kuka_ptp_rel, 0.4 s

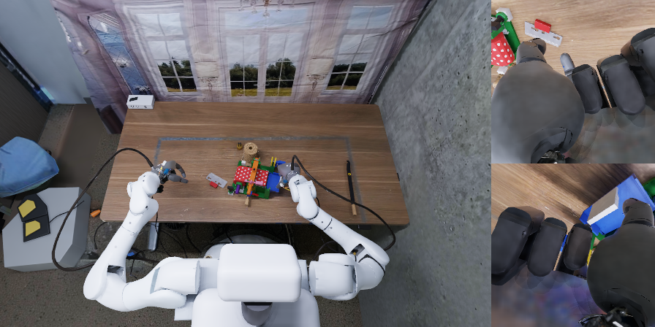R joints -44 -49 -38 -134 -60 -42 60, 481 -139 104, -3 -6 -100, -98 20 2, 50, tips -72 -131 235, -67 -190 235, -26 -135 139, -12 -143 129, 5 -151 122. L joints 74 56 -17 -134 16 43 -50, 447 291 181, -17 -41 -90, 82 45 -36, 25, tips -68 151 218, -67 184 218, -32 147 125, -13 153 117, 9 153 118. Camera -107 31 1335, 48 0 -88, 1 -100 1

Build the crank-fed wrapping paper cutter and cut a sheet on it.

R: PTP_REL {A1 -3.13, A2 -3.65, A3 3.12, A4 -7.69, A5 -14.50, A6 -20.83, A7 12.49}
R: GRIP(43.9)
R: SET_thumb({thumb_x 1.0, thumb_y -1.9, thumb_z -0.2})
L: GRIP(26.7)
